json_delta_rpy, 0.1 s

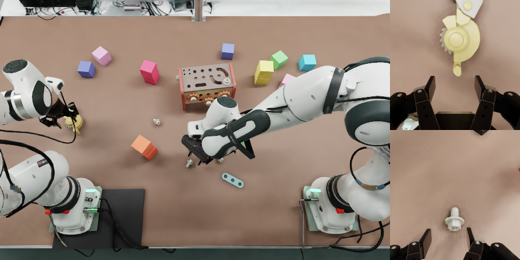R 148 29 39, -35 31 -89, 67 75 0, 56. L 291 582 107, -13 4 -99, 50 -86 -10, 63. Camera -87 27 1040, 35 0 -94, 0 -100 0

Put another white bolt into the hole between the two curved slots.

{"right": {"position": {"x": -0.3, "y": 0.3, "z": -1.4}, "rotation": {"roll": -0.1, "pitch": 0.0, "yaw": 0.2}}, "left": {"grip": 0.70}}
